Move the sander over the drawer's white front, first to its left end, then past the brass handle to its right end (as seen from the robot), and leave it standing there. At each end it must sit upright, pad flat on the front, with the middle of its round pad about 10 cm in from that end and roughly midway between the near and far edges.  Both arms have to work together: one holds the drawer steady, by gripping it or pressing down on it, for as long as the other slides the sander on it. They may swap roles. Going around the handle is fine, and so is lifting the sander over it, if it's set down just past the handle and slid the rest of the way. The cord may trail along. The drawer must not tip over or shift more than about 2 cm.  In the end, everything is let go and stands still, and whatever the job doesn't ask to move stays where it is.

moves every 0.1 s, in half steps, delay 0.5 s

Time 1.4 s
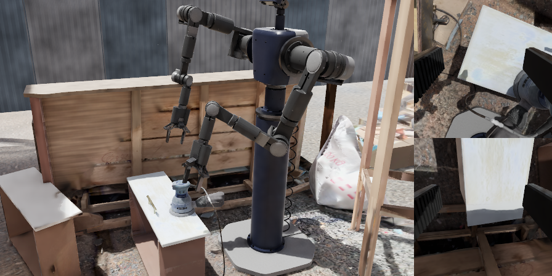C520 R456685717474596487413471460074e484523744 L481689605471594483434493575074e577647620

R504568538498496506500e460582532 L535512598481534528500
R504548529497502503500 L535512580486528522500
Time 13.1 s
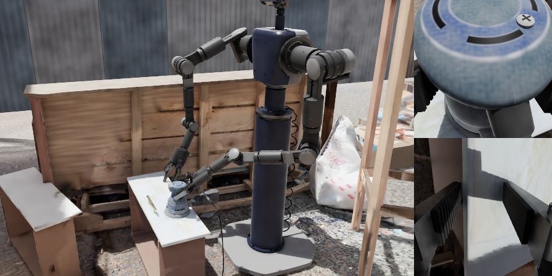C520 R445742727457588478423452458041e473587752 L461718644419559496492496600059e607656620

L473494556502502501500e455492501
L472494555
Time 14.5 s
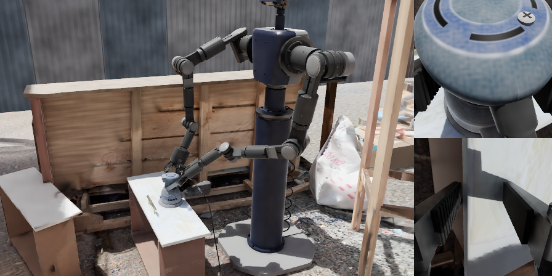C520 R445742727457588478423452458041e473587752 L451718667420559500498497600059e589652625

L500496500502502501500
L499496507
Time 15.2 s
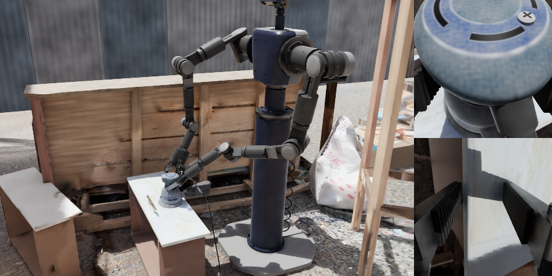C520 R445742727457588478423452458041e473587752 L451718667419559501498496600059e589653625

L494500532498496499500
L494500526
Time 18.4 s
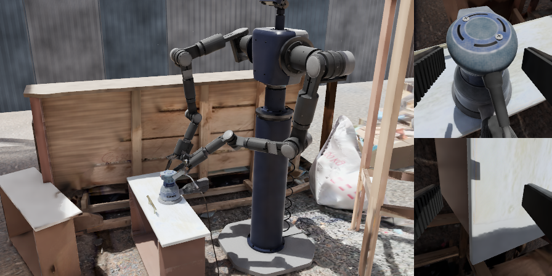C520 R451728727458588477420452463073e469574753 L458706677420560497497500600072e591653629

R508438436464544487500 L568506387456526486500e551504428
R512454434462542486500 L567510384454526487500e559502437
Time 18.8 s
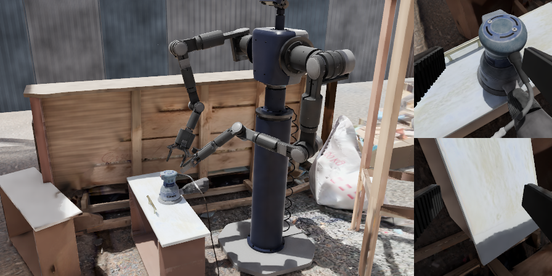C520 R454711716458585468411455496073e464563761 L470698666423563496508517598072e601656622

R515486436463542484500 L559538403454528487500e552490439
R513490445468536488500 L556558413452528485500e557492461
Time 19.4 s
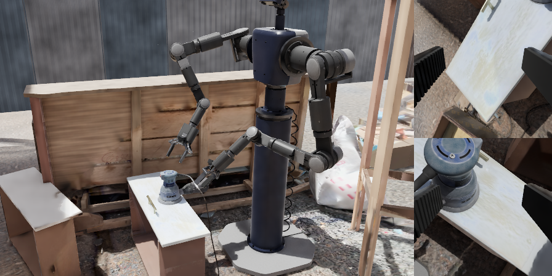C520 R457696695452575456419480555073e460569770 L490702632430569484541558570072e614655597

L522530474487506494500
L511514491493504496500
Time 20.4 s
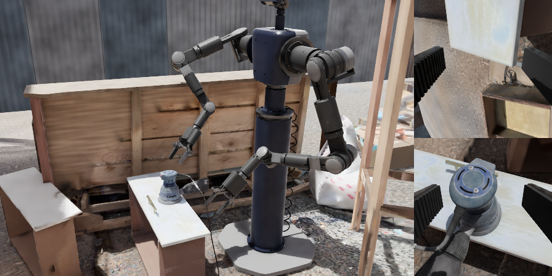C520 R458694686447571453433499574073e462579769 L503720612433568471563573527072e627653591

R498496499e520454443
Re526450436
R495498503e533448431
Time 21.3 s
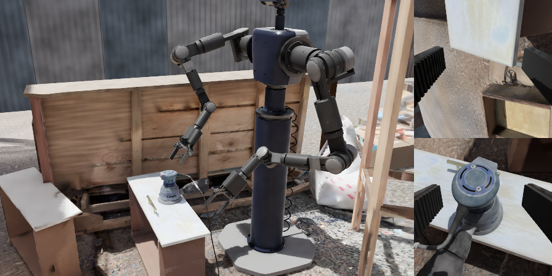C520 R459694685447571453433499574073e467568754 L503720612433568471563573527072e627653591

R492496503e565466430
R490496502e571470429
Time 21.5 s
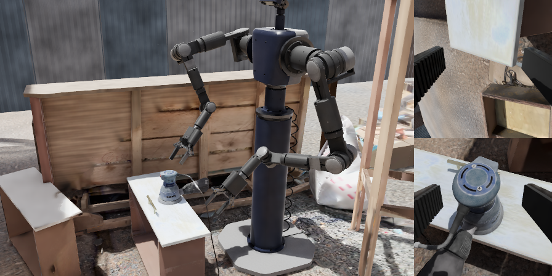C520 R459694685447571453433499574073e470564749 L503720612433568471563573527072e627653591

R492496501e574474432
R492496501e557482449
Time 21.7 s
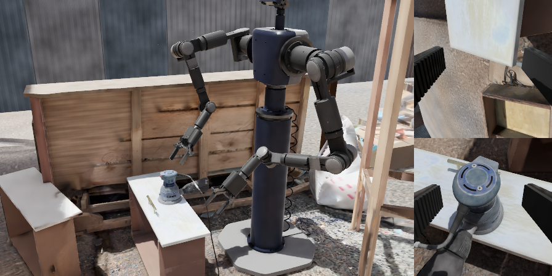C520 R460694685447571453433499574073e474561743 L503720612433568471563573527072e627653591

R492496501
R492498503
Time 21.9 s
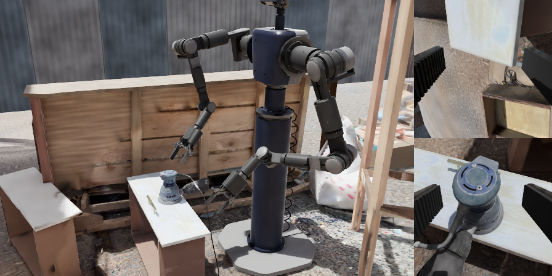C520 R460694686447571453433499574073e478558738 L503720612433568471563573527072e627653591

R495498503
hold
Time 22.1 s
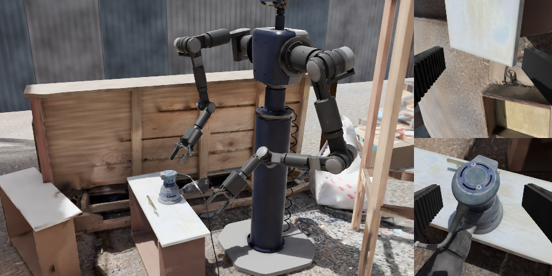C520 R460695686447571453433499574073e483556733 L503720612433568471563573527072e627653591

hold
hold
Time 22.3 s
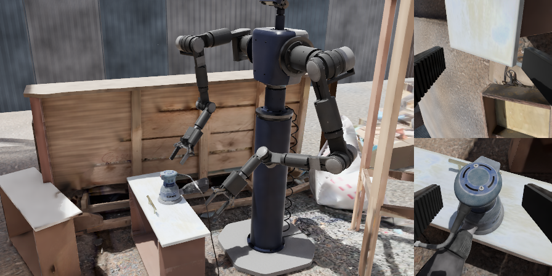C520 R460694685447570452432499573073e486555730 L503720612433568471563573527072e627653591

hold
hold
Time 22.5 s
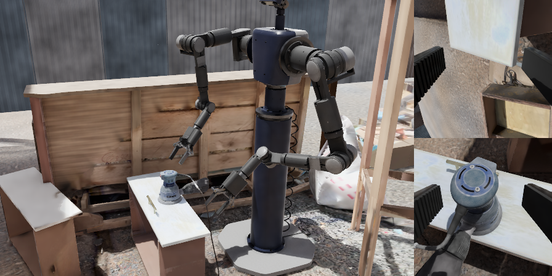C520 R459694686447570453433499574073e487555729 L503720612433568471563573527072e627653591

hold
R498508499 L497510500500500500495
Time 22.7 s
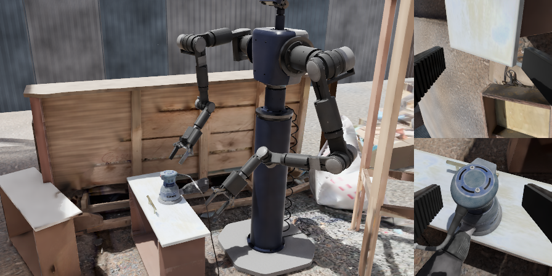C520 R459694686447570453433499574073e488554728 L503720612433568471563573527072e627653591

R498514496 L494522498500500500495
R501534490e471542525 L490540497500498500495e504508529
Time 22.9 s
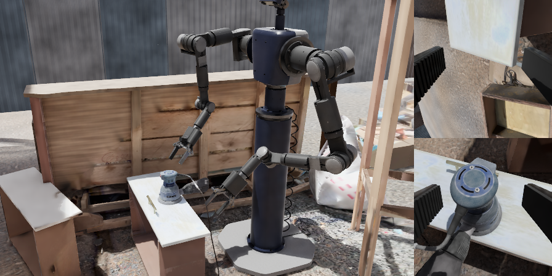C520 R459694686447570453433499574073e489554728 L503720612433568471563573527072e627653591

R500550484e463562531 L485554495e500510540
R498558487500506497500 L484564497
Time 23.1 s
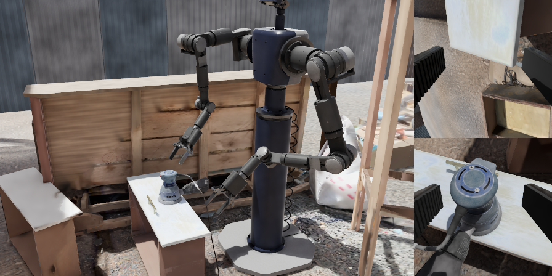C520 R459694686447570453433499574073e489554728 L503720612433568471563573527072e627653591

R493554486 L483570496
R492546482e477556530 L481562494500498500500
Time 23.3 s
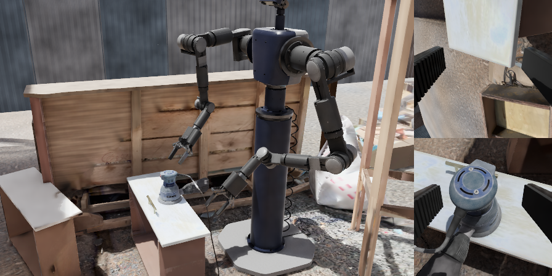C520 R458695685447570453433499574073e488555728 L504722612433568471563573526070e627653591

R489538482e468554541 L482552493
R482538487 L488538495
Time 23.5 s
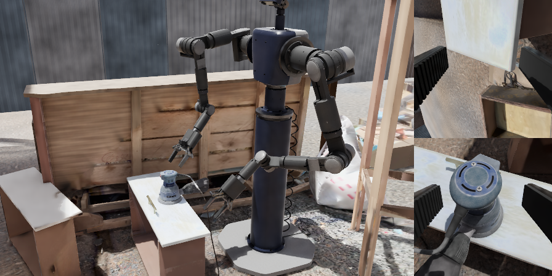C520 R458699684447570453432498573073e486560730 L501726611433568471562573526068e626654594

R480536486 L490524497
R480532486e482544530 L494514498500500500495
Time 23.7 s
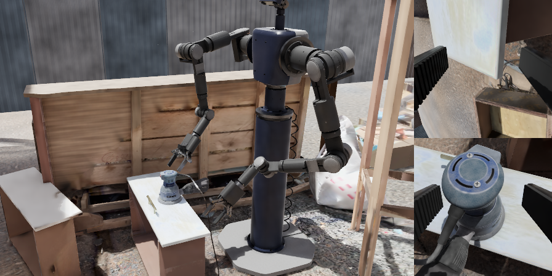C520 R456704682446570454434498575073e484566732 L501734611433568471563573527068e625654597

R483528486e479546537 L494506498500500500495
R487522497 L497502500500500500495e501502511
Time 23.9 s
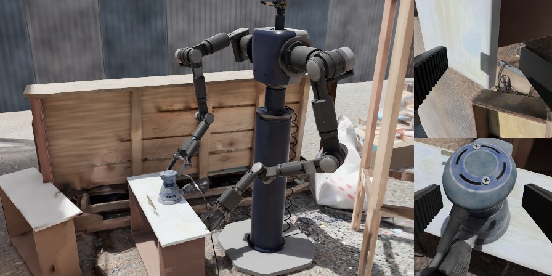C520 R456708680446570454433498574073e483571734 L499740611433568470562573528068e622655598

R493514499 L500500500500500500495e504502511
R497508497 L498500499500498500495
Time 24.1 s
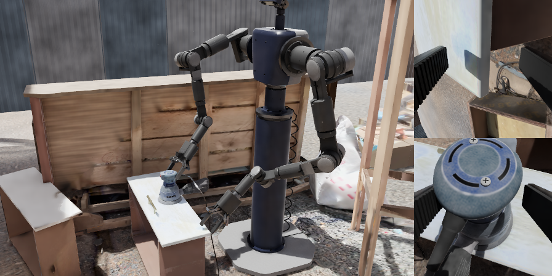C520 R454712678446570454434499575074e481575737 L498744610433568470562573528068e620655599

Re492510512 L500500500500500500495
Re492508512 L499500502500500500495
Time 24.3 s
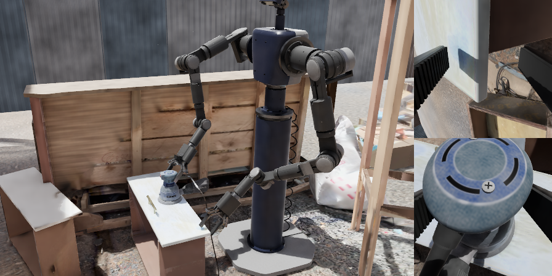C520 R451715676446570454433498574074e480579739 L497745610433568470562573528065e620655599

L500500500500500500495
L500500500500500500495
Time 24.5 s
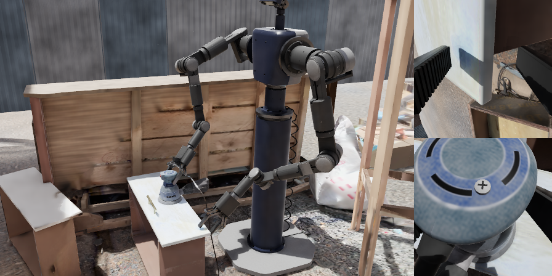C520 R450717676446570454434498575074e479582741 L496745610433568470562573528062e619655600

L500500500500500500495
L500500500500500500495
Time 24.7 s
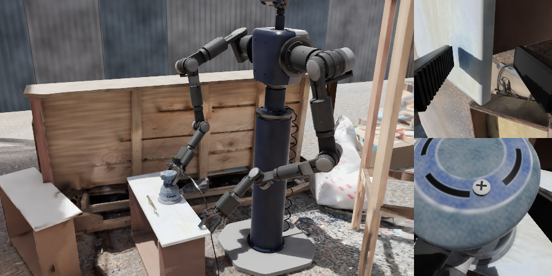C520 R450718675446570454434498575074e478583741 L496745610433568470562573528059e620655601

L500500500500500500495
R500500500500500500494 L500500500500500500495
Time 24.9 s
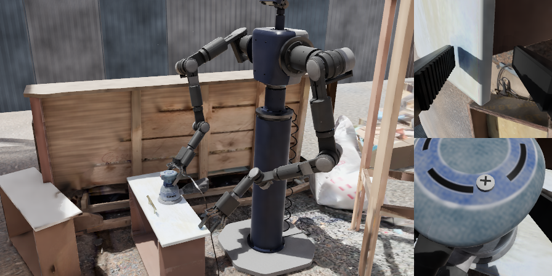C520 R450718676446571454434498575074e478583742 L496745610433568470562573528055e620655601

R499500502500500500494 L500500500500500500495
R499498502500500500488 L500500500500500500495
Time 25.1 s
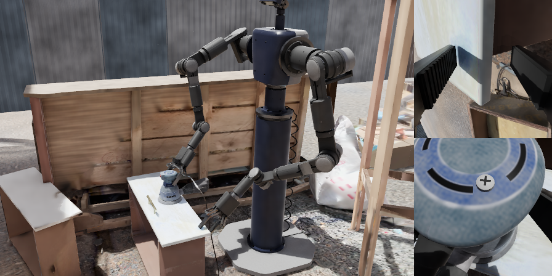C520 R450718676446571454434498575074e478583742 L496745610433568470562573528053e620655601

R500500500500500500488 L500500500500500500495
R498500499500500500488 L500500500500500500495
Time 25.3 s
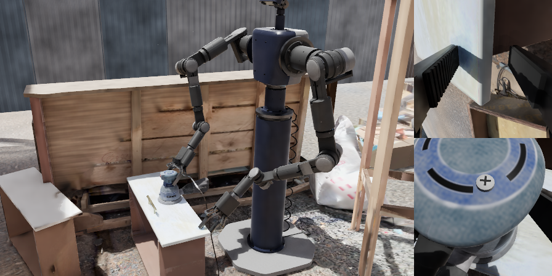C520 R450718676446571454434498575074e478583742 L496745610433568470562573528049e620655601

R500500500500500500488 L500500500500500500495
R500500500499500502494 L500500500500500500495
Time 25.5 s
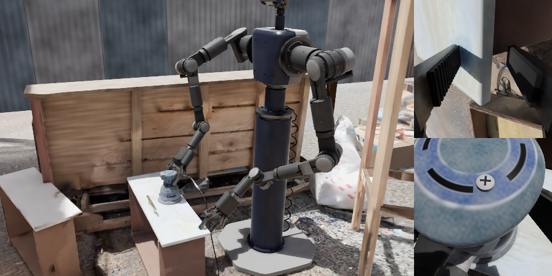C520 R450718676446571454434498575071e478583743 L496745610433568470562573528046e620655601

R500500500500500500494 L501502498500500500495
R499500502500500500494 L501502498500500500495
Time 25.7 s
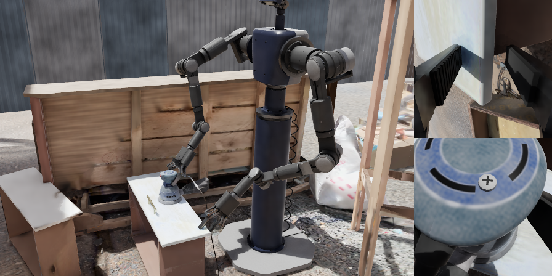C520 R451718675447571454433499575063e478583743 L496745610433568470562574528043e620655601

R497498500500500500504 L502502501500500500495
L503500500500500500495
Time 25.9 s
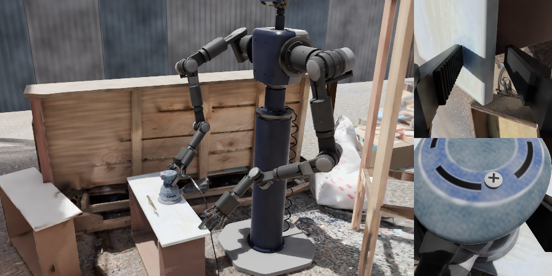C520 R451718675447571454433499575060e478584743 L495744610433568470562574528041e620655601

L503498500498500499495
L503500500498500499495
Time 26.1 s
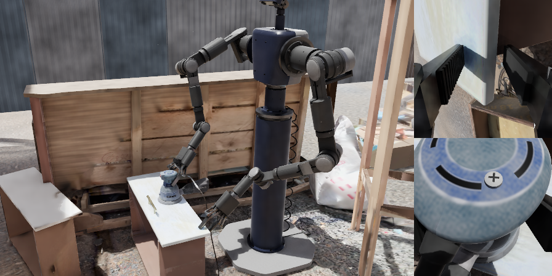C520 R451718675446571454433499575060e478584743 L495744610433567470561574528039e620655601

L502502501500500500495
L502502501500500500508
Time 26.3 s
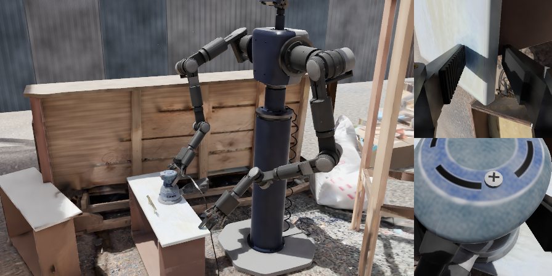C520 R451718675447571454433499575060e478584743 L495744610433567470561574528036e620655601

hold
hold
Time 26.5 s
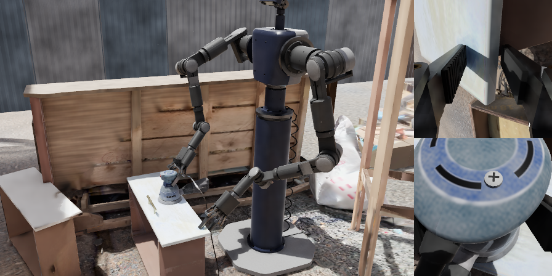C520 R451718675447571454433499575060e478584743 L495744610433567470561574528035e620655601

hold
hold
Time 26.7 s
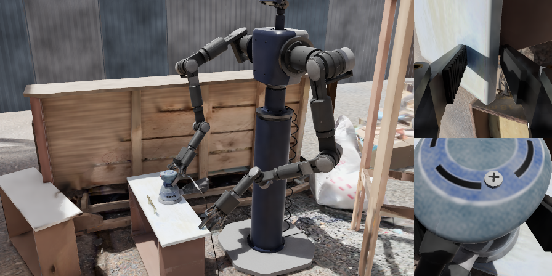C520 R451718675447571454433499575060e478584743 L495743610433567470561574528034e620655601

hold
R500498500
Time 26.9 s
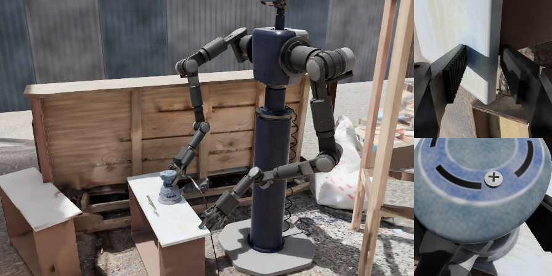C520 R451718675447571454433499575060e478584743 L495743610432567469561574527034e620655601

R500496500502500501500
R498494506506502502500
R495490509507502504500e490502512
R486492520505504504500e479508527
R478498539502512501500
R474498546500514500500
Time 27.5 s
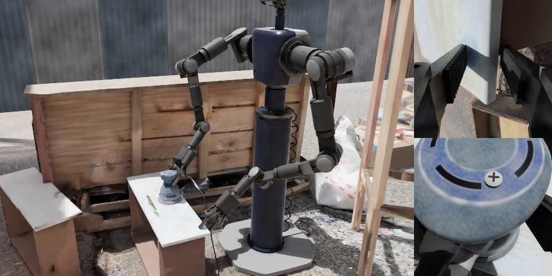C520 R451718675447571454434499575060e478583742 L495743610432567469561574527034e620655601

R473498548500514500500
R468498549502512501500e479508534
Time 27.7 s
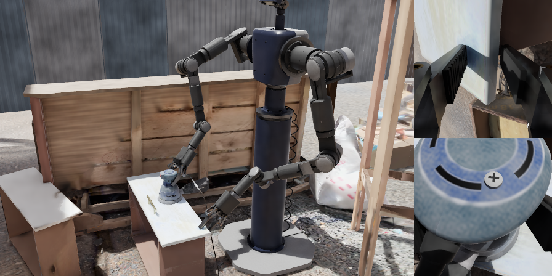C520 R451718676446572456434496575060e478583742 L495743610432567469561574527034e620655601

R470498548500512503500e478510539
R467502554497516500500
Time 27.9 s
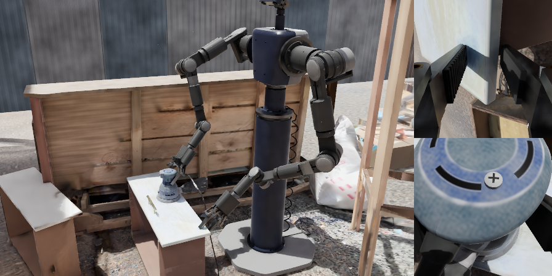C520 R449717680444572459436494577060e476584745 L495743610432567469561574527034e620655601

R470500551498514499500
R470498548500512500500
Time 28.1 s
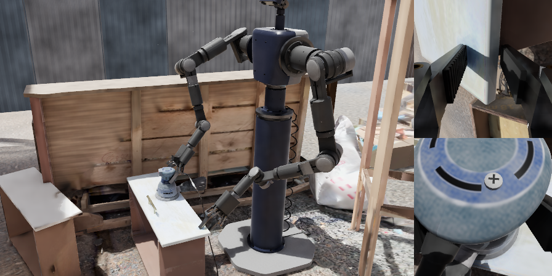C520 R447717684442572462440494580060e474584747 L495743610432567469561574527034e620655601

R467498548502512501500
R468498546502512501500
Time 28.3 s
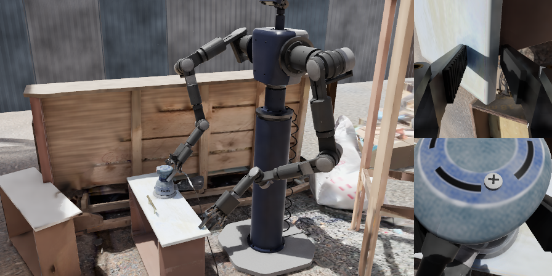C520 R443717690440572465444493582060e472584750 L495743610432567469561574527034e620655601

R469498542500512503500
R468498544499512502500
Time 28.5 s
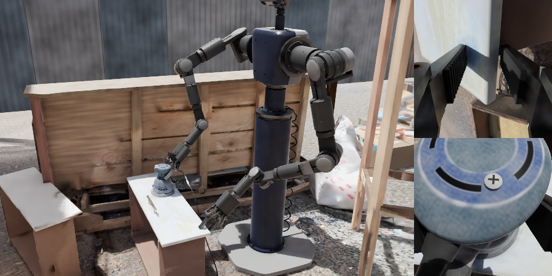C520 R441717695438571467448494585060e471585753 L495743610432567469561574527034e620655601

R468498546500512500500
R466498550502512501500
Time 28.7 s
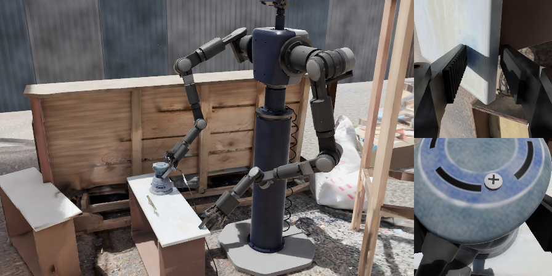C520 R438717700437571470452494588060e469585756 L495743610432567469561574527034e620655601

R465496547500512503500
R467498548500512503500
